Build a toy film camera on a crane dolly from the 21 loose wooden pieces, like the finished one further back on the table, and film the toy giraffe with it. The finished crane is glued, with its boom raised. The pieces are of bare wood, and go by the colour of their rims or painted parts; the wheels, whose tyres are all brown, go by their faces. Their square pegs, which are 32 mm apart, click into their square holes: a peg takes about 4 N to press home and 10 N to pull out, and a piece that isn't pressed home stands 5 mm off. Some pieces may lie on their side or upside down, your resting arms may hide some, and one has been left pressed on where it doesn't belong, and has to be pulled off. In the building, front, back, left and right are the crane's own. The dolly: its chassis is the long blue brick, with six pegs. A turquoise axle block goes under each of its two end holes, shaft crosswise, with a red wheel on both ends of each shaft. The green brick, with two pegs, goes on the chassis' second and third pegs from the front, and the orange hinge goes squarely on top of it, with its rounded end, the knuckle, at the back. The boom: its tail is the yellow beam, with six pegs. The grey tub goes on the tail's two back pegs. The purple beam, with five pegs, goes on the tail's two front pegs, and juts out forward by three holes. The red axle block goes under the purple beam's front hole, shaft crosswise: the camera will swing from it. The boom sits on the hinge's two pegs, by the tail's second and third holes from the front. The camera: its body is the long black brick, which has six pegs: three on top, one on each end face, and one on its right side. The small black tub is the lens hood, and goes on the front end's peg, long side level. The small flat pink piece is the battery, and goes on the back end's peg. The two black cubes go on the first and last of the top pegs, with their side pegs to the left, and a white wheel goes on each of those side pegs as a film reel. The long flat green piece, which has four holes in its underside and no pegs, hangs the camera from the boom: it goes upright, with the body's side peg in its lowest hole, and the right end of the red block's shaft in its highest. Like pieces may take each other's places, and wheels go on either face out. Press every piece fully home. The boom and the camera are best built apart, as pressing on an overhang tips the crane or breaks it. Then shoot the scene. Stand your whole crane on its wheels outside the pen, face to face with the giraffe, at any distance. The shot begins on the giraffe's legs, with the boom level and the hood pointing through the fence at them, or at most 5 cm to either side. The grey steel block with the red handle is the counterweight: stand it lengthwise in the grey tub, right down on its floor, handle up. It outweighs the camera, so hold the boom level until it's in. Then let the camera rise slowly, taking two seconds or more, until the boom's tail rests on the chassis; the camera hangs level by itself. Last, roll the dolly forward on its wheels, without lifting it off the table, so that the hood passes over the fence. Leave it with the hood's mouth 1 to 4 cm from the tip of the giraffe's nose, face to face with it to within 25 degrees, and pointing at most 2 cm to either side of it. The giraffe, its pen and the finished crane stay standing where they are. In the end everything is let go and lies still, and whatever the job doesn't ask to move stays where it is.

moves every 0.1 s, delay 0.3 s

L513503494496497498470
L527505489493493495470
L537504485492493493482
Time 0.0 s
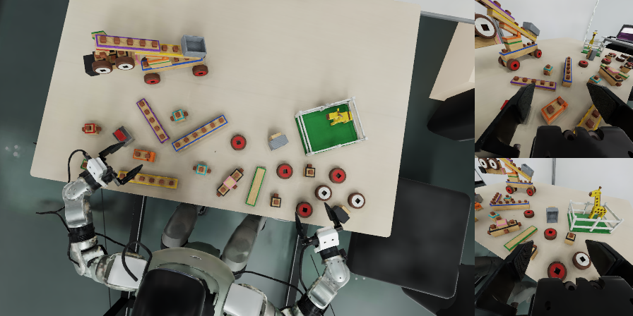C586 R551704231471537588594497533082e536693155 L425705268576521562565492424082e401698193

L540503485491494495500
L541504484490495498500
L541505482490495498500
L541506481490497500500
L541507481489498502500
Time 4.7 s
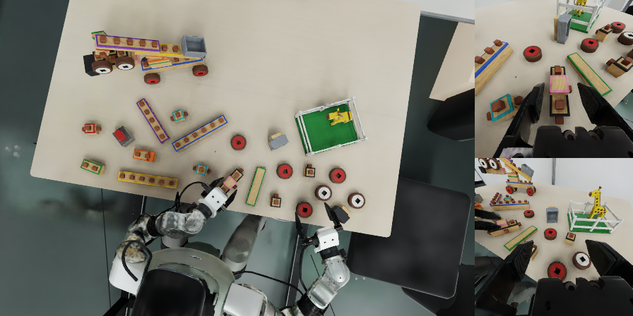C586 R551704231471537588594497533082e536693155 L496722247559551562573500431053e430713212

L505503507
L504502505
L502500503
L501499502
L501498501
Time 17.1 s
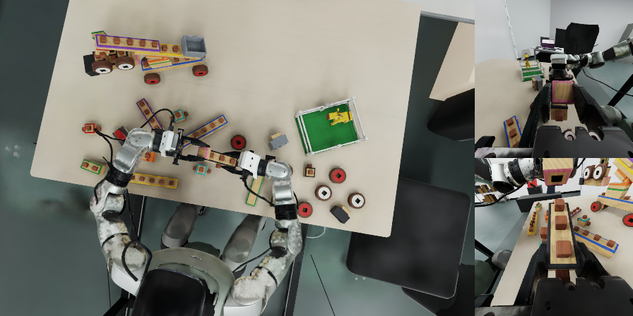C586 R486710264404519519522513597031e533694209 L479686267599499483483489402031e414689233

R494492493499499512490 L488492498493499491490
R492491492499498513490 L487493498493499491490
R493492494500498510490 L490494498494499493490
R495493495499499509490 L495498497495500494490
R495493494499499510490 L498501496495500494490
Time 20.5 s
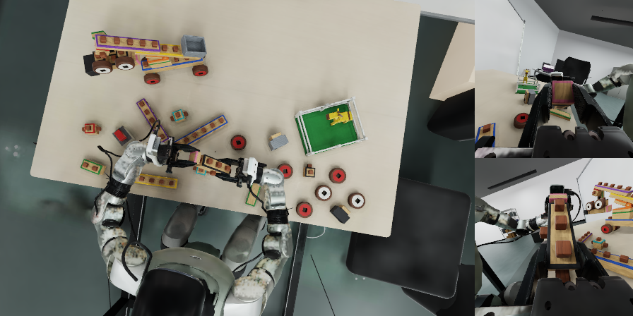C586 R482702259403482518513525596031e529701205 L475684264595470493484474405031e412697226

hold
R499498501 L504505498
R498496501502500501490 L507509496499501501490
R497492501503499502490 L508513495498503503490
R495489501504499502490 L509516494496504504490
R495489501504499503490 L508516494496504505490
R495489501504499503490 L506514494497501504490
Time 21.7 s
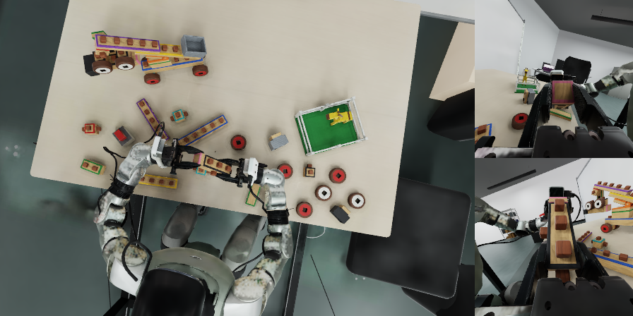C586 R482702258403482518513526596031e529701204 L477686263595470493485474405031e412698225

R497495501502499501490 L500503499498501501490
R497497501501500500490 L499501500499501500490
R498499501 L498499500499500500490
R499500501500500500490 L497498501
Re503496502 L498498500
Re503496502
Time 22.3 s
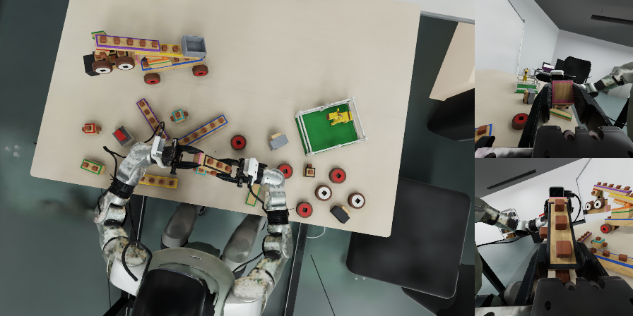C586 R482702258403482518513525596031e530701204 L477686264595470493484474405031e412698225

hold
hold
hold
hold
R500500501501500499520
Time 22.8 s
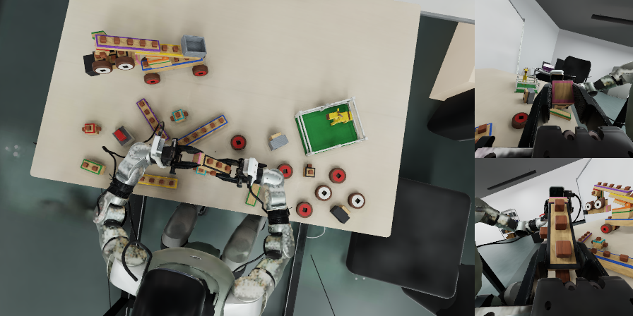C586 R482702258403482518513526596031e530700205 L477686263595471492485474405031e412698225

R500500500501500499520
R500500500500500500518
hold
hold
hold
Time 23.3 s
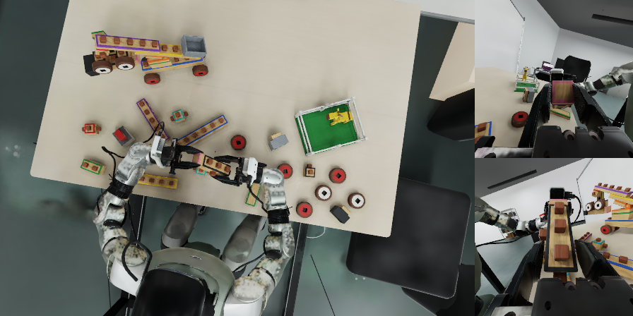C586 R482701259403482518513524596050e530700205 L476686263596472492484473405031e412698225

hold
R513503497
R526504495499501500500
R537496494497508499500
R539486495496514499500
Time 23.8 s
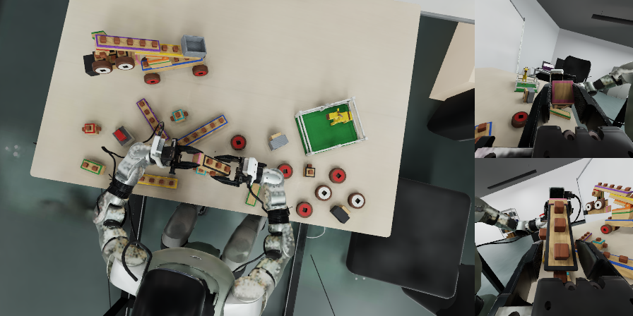C586 R482702258403482517512525596050e532699203 L476686263596471493485473405031e412698225

R525484496497511499500
R520481498498512499500
R524482498496516498500
R533484496494519497500
R533484496495519497500
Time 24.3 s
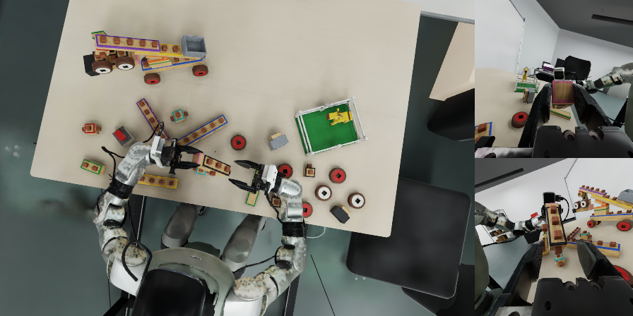C586 R496700256406487533528530591050e539696194 L476686263595471493485473405031e412698225

R536487497495520496500
R538488497495520495500
R539489497495520494500
R540491497495520494500
R541492496495520493500
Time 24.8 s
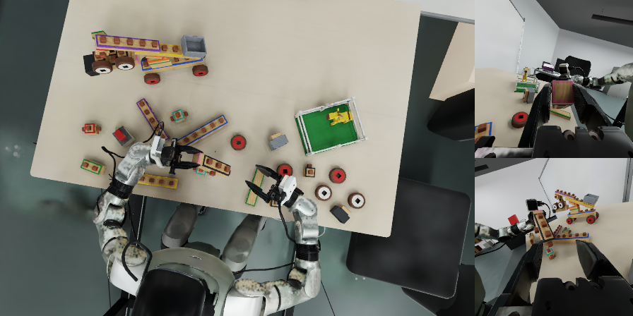C586 R512697254420500560556536575050e546690181 L476686263595471493485473405031e412698225

R542493497495519492500
R542495497495519491500
R542498497495519491500
R540502496494519490500
R539504497494519489500
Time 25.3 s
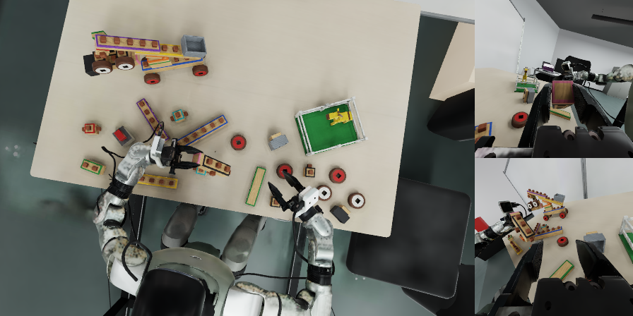C586 R529697252441517579578535551050e548682171 L476686263595471493485473405031e412698225

R537508497494518489500
R535512497494518488500
R532521497493517487500
R529527497492517485500
R525533497493515486500e496513498
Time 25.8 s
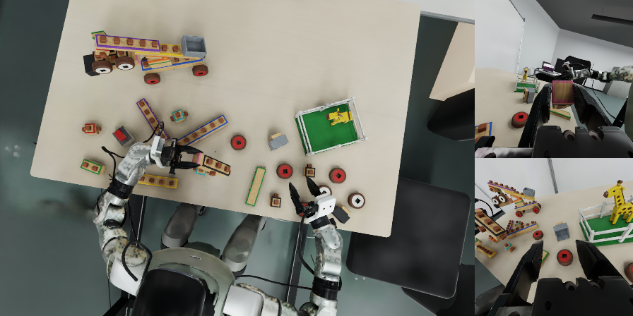C586 R545702250468532589593527524050e548678166 L476686263595471493485473405031e412698225

R519532497494513488500e496515499
R515529497494510489500
R511520496495507492500
R509516499496505494500
R509513501497504495500
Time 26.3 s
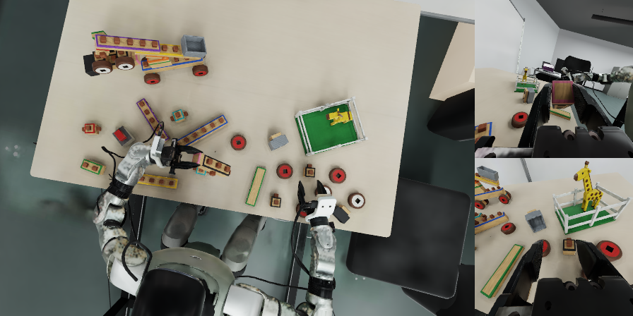C586 R553714250493544589599512502050e547681165 L476686263595471493485473405031e412698225

R509514501497504495500
R510514499497504495500
R509512499497504496500
R509510500498503496500
R508510499498503496500
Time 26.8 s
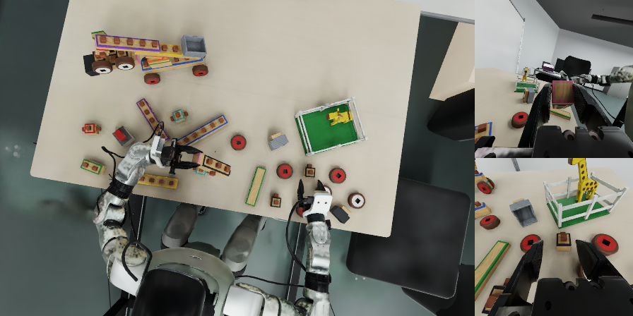C586 R555720251500548588600506497050e547684167 L476686263595471493485473405031e412698225

R508510499498503496500
R507507499498503496500
R506504499499502497500
R505502498
R505501498
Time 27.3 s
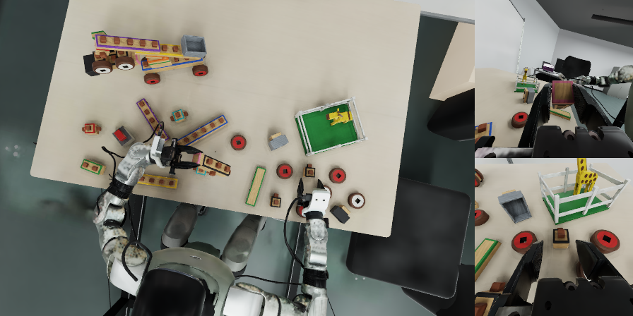C586 R556724252504549587600503494050e546686168 L476686263595471493484473405031e412698225

R505500498
R505500498
R504500498
R504499499
R502499500
hold
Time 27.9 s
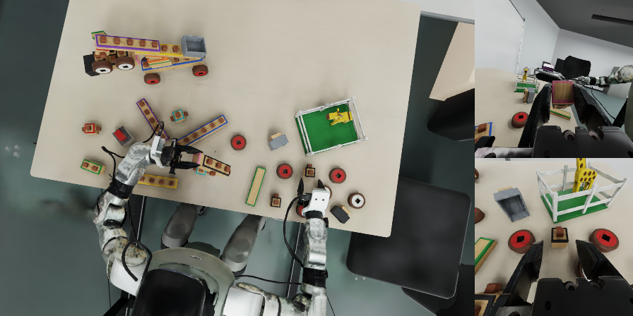C586 R557724251505550586600502493050e546686169 L476686263595471493484473405031e412698225

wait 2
R501504507
R501507513
R500512515
R499514510
R499511506
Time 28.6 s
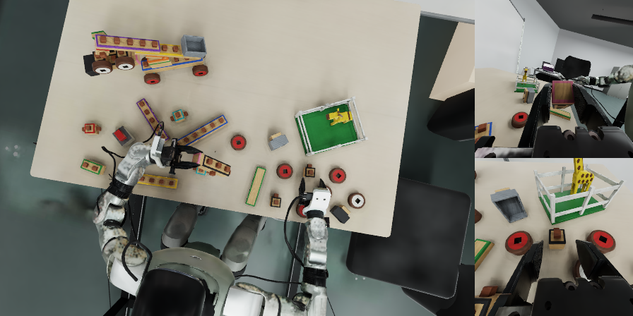C586 R558724254507548587600500492050e546687170 L476686263595471493484473405031e412698225

R499509505
R498508505
R498508506
R498508507
R498507507
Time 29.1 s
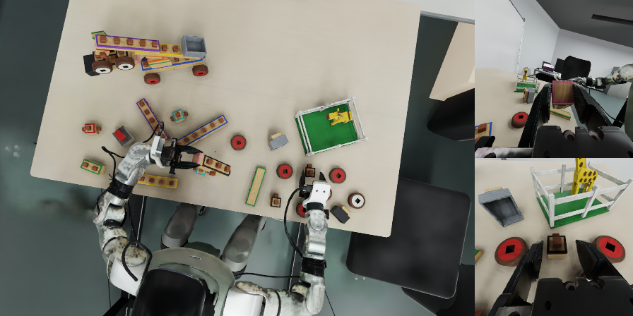C586 R559727258507549587600500492050e546690175 L476686263595471493484473405031e412698225

R497507506
R497505503
R496503502
R496501501
R496501502
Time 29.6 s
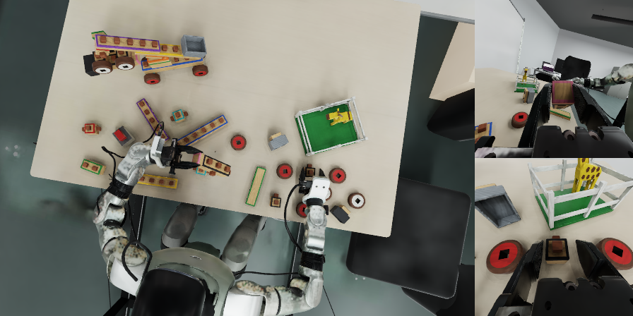C586 R559729260507550586600500492050e545691178 L476686263595471493484473405031e412698225

R496501502
R497501501
R498501500
hold
hold
hold
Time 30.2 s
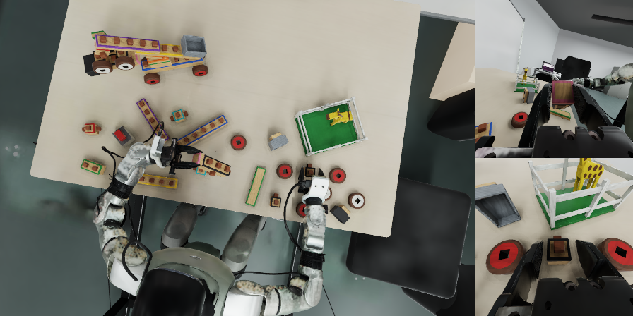C586 R558730260506550586600501492050e545692178 L476686263595471493484473405031e412698225

R499500501500500500460
R499500501500500500460
R500500500500500500462
R500500500500500500469
R500500500500500500469
R500500500500500500469
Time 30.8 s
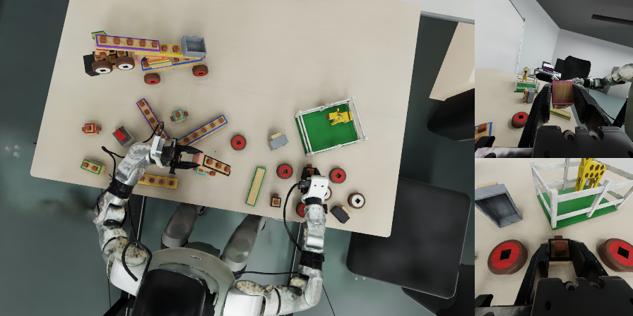C586 R558730261506550586600501493031e545691178 L476686263595471493484473405031e412698225

R497488501500499501490 L509504503505495500490
R495475502500499502490 L518508505509490501490
R484466506501496508490 L523511506511487503490
R476466510501494513490 L522512504511488504490
R475474510501494513490 L517510503509491503490
R473475510501493513490 L518511503509491503490
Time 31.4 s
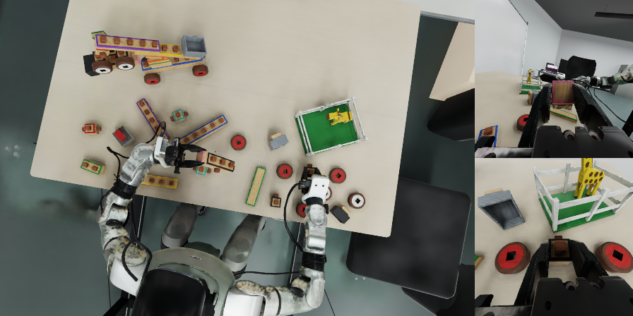C586 R556724261503550586600502495031e547689178 L481687265596472499494481402031e415700225

R470475510501493515490 L519512503509489503490
R474477510501493513490 L517511503507491503490
R473478510501493514490 L517510502508491503490
R471477510501492515490 L520510503509490503490
R475480508501494513490 L518509502509491503490
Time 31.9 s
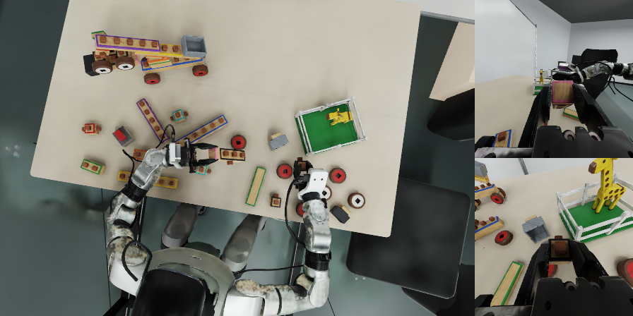C586 R545713266485548586597522504031e548686182 L488691268596475511510494401031e419703224

R473481509500494514490 L518511503509490504490
R470478510500493516490 L519510504510489503490
R474481509500494514490 L518509502509492503490
R474483508499493514490 L511506500505496502490
R470481510500492515490 L506503498
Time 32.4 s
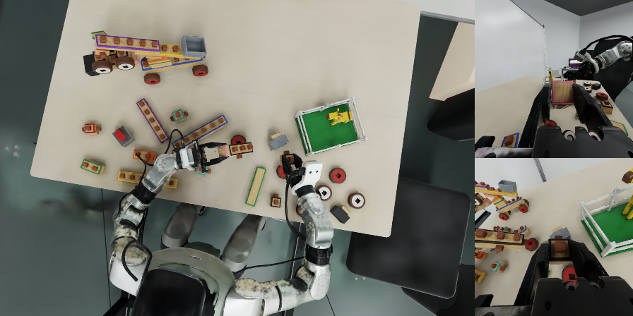C586 R533703271468542585591539515031e548685187 L495694270594476523525506403031e423706223

R473482509500493514490 L504501497
R474485507500494514490 L504501496
R476485507500494513490 L504500496
R474483508500494513490 L504500496
R481487505500495509490e492506515 L503500497
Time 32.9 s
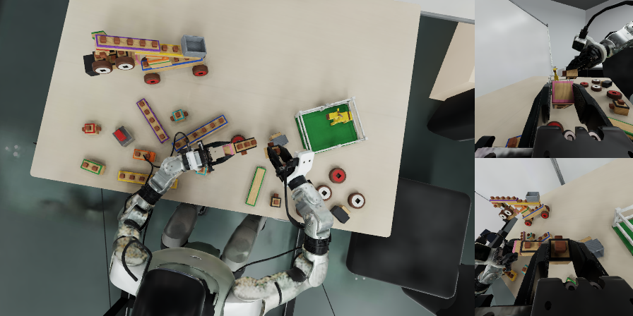C586 R522697274452535580580555523031e546686195 L497695271594477526529510405031e425707223

R483493503500496507490e491510511 L501500498
R486496502500497505490
R490496503501499503490
R490496503501499503490
R489495502501498503490
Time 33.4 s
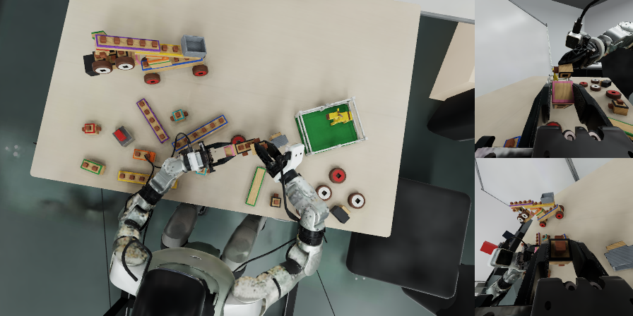C586 R513693276442529577570566528031e543688200 L498695270594477526529511405031e426707223

R489495502502498504490
R488495502502498504490
R487495501502498504490
R490496500501498502490e493506505
R493495500e495505505
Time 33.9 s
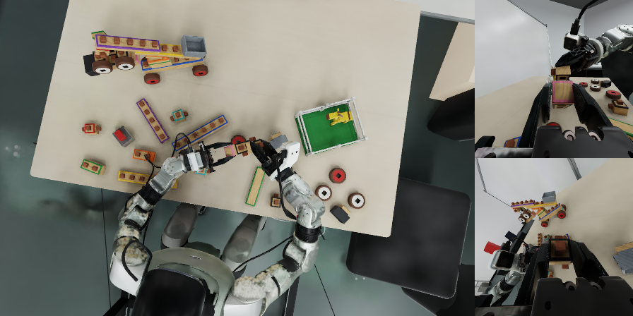C586 R510693277441527576568568529031e542690201 L498695270594477526529511405031e426707223

R497496500
R500496500
R498496500
R498496500
R498496500
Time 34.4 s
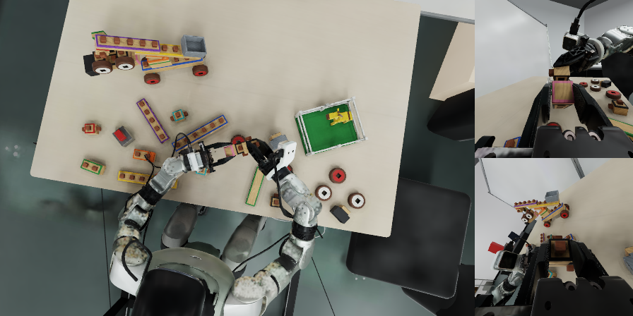C586 R508693277440526576566569529031e540691202 L498695270594477526529511405031e426707223

R498497500
R498498500
hold
hold
hold
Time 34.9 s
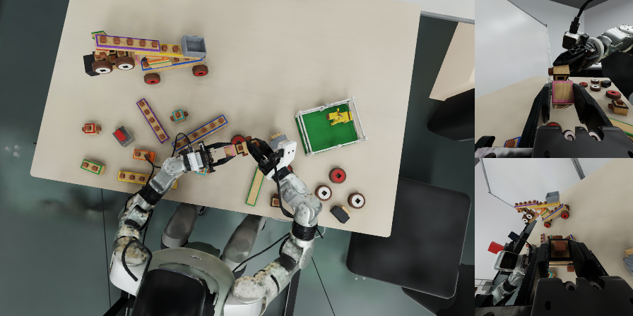C586 R508692277439525575566569530031e540691202 L498695270594477526529511405031e426707223

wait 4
R497502501501498501490
R495504501502496502490
R494506502503496502490
R499506503
R499506502
R500507501
R499506500
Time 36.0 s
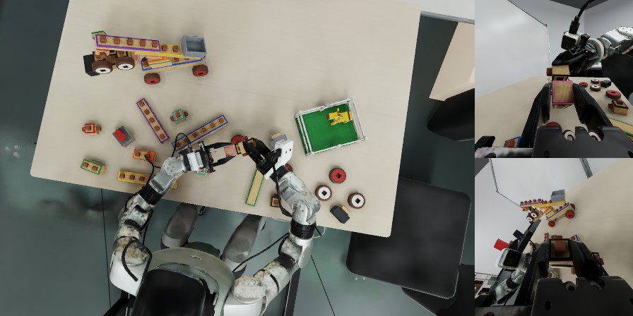C586 R505692277435520573562570536031e539692203 L498695270594477526529511405031e426707223

R499507500
R500506500
R501505500
R501505500
R501505500
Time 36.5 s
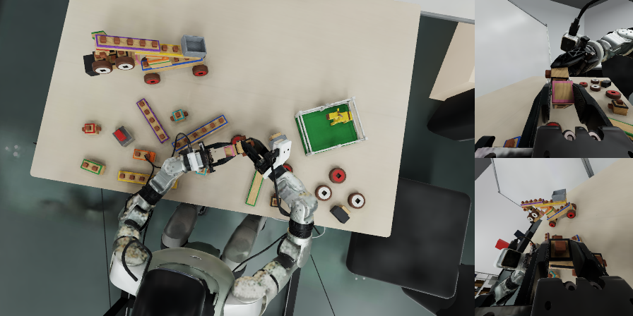C586 R504693278435520573562570536031e539693203 L498696270594477526529511405031e426707223

R501505500
R501504499
R500503499
R500503499
hold
hold
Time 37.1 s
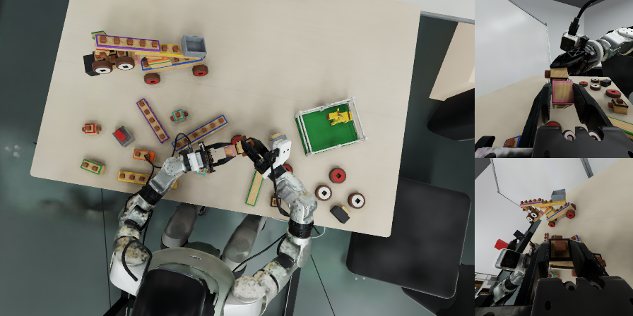C586 R504694278435520573562570536031e539693203 L498696270594478525528511405031e426707223

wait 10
R501498500
R501496501
R503498499498504500490
R506500499496507500490
R504499498497506501490
R500498498499503501490
R498497499
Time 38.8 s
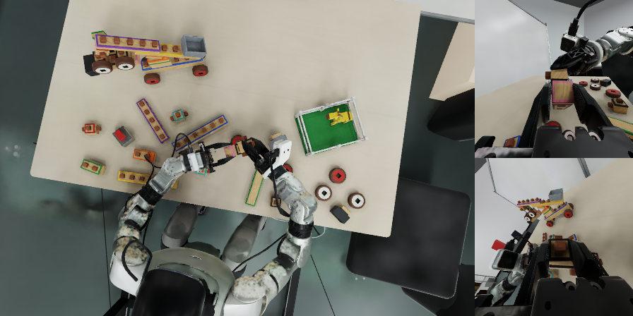C586 R506695278439524576565569531031e539693202 L498696270594477525528511405031e426707223

R497497499
R496497499
R496498499
R496498498
R496497498
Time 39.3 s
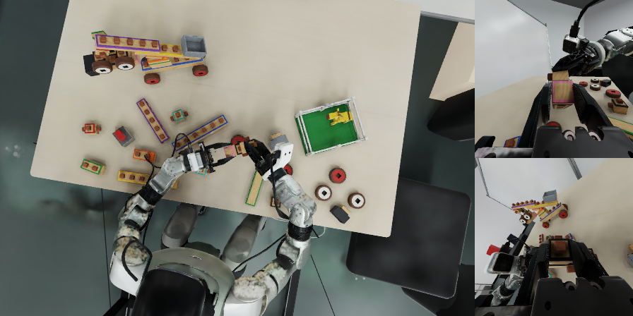C586 R507696277442525578567570527031e538694201 L498696270594477525528511405031e426707223

R495496499e495504503
R495496500e495503504
R497497501
R497498499
R497498499
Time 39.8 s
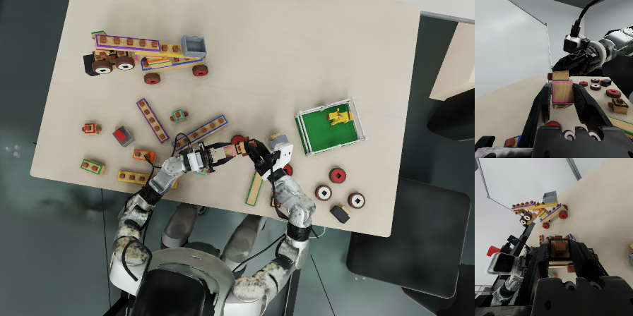C586 R506695278443524578566570527031e538695201 L498696270594478526529511405031e425707223

R497498499
R497499499
R497499499
R497498499
R496498499
R497498499
R497498499
R498499499
R498499499
R500498500
R503497501500500500490
R501497501
R499496500500499499490
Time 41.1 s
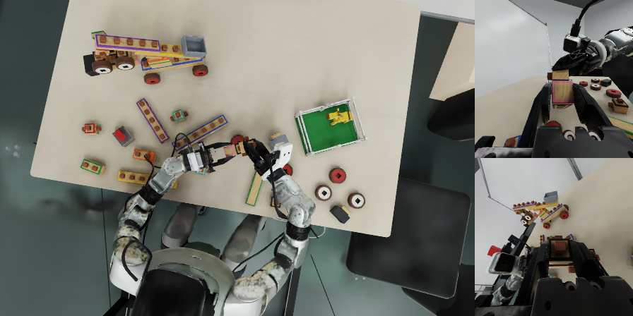C586 R506695277442524578566570528031e537696201 L498696270594478526529511405031e425707223

R499497500
R498497500
R499499500
R502497502
R501498501
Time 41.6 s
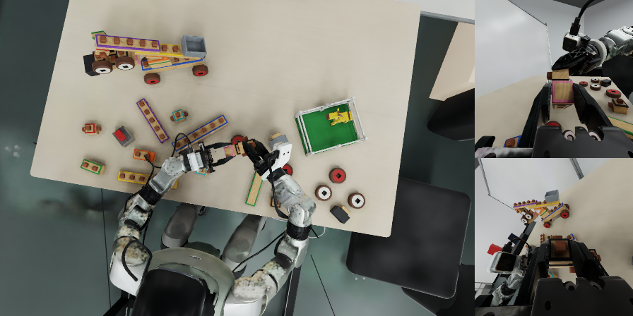C586 R505695276440526575566570529031e537695202 L498696270594477525528511405031e426707223

R500498501
R500498502
R501498503
R502499502
R503499502
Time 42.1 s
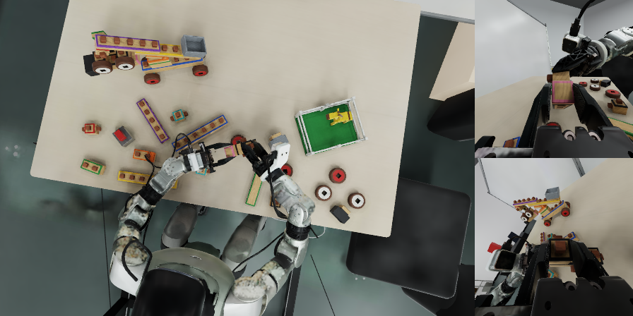C586 R504695277440526576566569529031e537695202 L498696270594477525528511405031e426707223

R503499501
R502499500
R502499500
R501499501
R501499501
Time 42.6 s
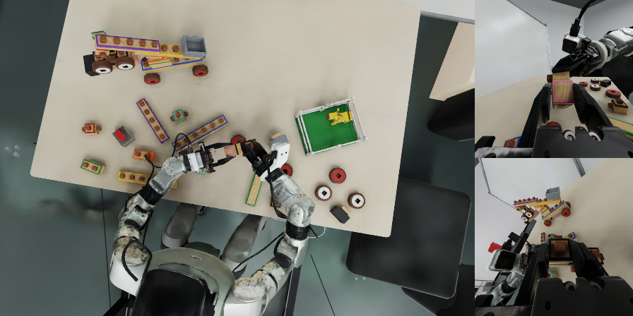C586 R504695277440525576566570529031e537695202 L498696270594477525528511405031e426707223

R501499501
R501499501
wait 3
R499501500 L501498499501500499490
R497504499499499500490 L501495499502501498490
R494508496498499500490 L502492498502501497490
R492512494497499499490 L502489497503501496490
R493510496 L502489497503501497490
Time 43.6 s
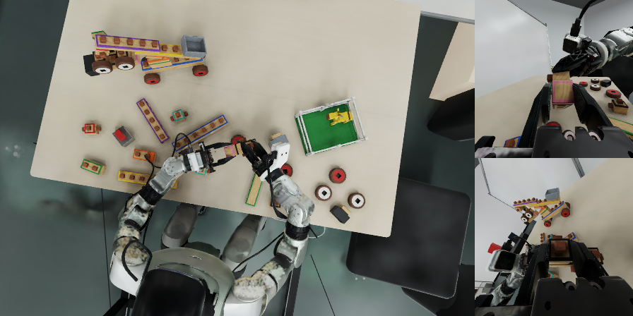C586 R504695277441525577566570529031e537696201 L498696270594477525529511405031e426707223

R494508497497497499490 L502490498503501497490
R495508498496494500490 L502490498503501497490
R495509497497496499490 L502491497503501497490
R497509496497498499490 L503492497502501497490
R499506497498500499490 L503494497502501498490
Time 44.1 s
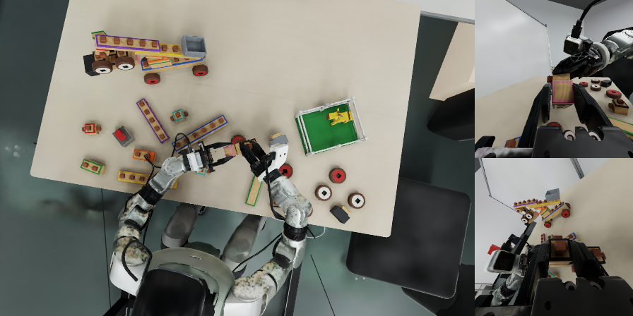C586 R503696277440524577565570529031e536697201 L497695270594476525529512405031e426707223

R501503499499501499490 L502496498501501499490
R502501500 L502499498501501500490
R503500501500501500490 L501501499500501501490
R504498502500502500490 L501502499499501501490
R506496503501502500490 L501504499499500502490
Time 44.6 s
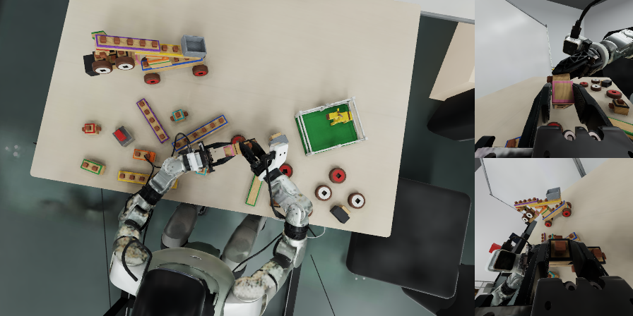C586 R503696277440524577565570529031e537696201 L497695270594477525529512405031e426707223

R505496503 L502504499
R504497502 L501503500
R504498502 L501504500
R504498502 L501504499
R504498502 L501504499
